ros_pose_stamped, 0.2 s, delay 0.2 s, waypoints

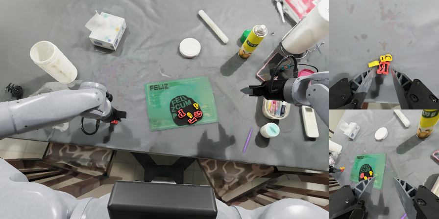R 390 -287 161, 31 49 -82, 29 -87 -41, 42. L 280 228 17, 0 0 -100, 0 -100 0, 40. Camera 103 0 825, 28 2 -96, 5 -100 0
right_pose: {position: {x: 0.3901, y: -0.2872, z: 0.1606}, orientation: {x: -0.947, y: -0.106, z: -0.191, w: 0.236}}
right_gripper: {position: 0.0418}
left_pose: {position: {x: 0.2804, y: 0.2277, z: 0.0172}, orientation: {x: -1.000, y: 0.001, z: -0.001, w: 0.000}}
left_gripper: {position: 0.0397}

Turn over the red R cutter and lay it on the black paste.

right_pose: {position: {x: 0.3895, y: -0.2874, z: 0.1599}, orientation: {x: -0.947, y: -0.106, z: -0.191, w: 0.236}}
right_gripper: {position: 0.0425}
left_pose: {position: {x: 0.2788, y: 0.2275, z: 0.0150}, orientation: {x: -1.000, y: 0.004, z: 0.003, w: 0.001}}
left_gripper: {position: 0.0244}
